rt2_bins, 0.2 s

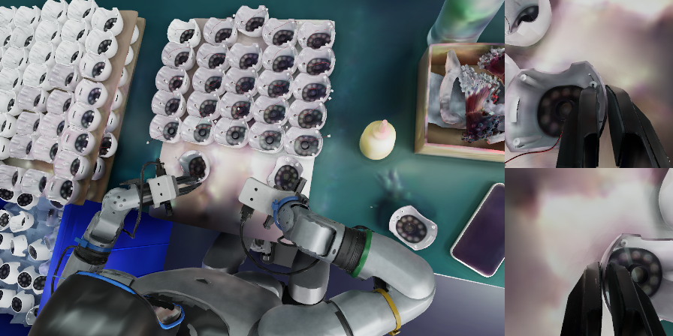R 215 -40 33, 34 47 -81, 93 -31 21, 6. L 207 143 38, 41 -66 -63, -91 -37 -20, 7. Camera 168 -186 709, 12 29 -95, 17 -95 -27

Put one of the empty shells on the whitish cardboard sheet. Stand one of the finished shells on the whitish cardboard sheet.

0 127 128 127 126 128 128 192 128 128 128 128 129 128 193
